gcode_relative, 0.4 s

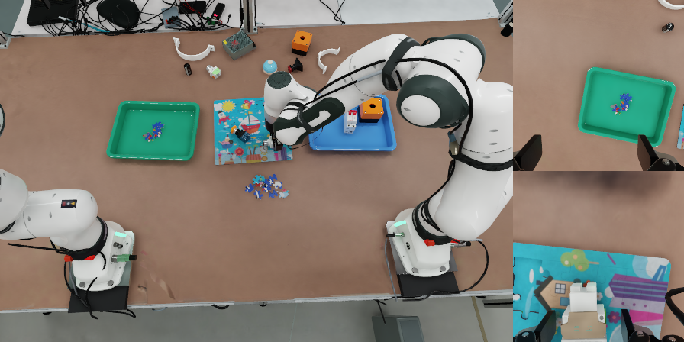R 363 -72 21, -2 -1 -100, -99 -15 2, 64. L 530 491 506, 0 4 -100, 10 -99 -4, 90. Camera -233 9 1076, 41 0 -91, -4 -100 -1

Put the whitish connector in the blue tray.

T1 G91 G1 X-0.1 Y0.3 Z0.5 A-0.1 B-0.2 C0.3 S27.0
